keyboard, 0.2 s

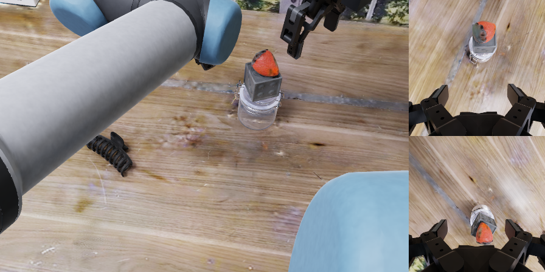R 175 536 557, 0 100 0, -73 0 -68, 85. L -5 574 580, 33 94 10, 27 0 -96, 85. Camera 796, 0 83 56, 100 0 0

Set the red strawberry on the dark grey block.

esc
